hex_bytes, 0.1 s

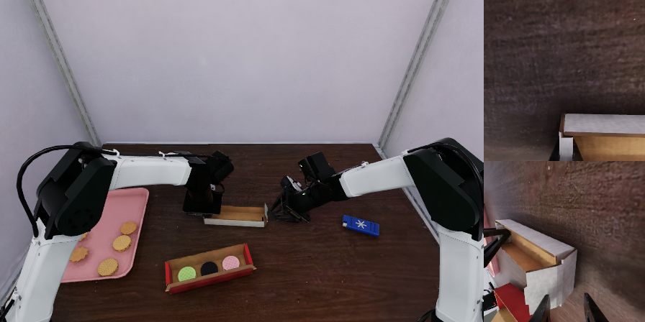R 93 626 509, -72 68 12, 69 72 3, 29. L -108 647 529, -1 96 28, 100 3 -7, 8. Camera 665, 0 64 77, 100 0 0

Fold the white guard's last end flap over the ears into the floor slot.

800800800800800800AFB800800800800800800FFF
